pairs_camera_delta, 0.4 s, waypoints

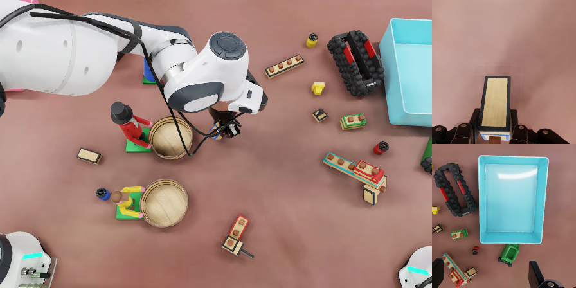R 573 -350 569, 4 44 90, 100 4 -6, 88. L 14 -46 918, -2 38 92, 49 81 -32, 32. Camera 896, -2 -36 -93

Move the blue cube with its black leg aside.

L: position x=+10 y=+1 z=+20 rotation rx=+0.3 ry=+1.0 rz=-0.7 grip=-32
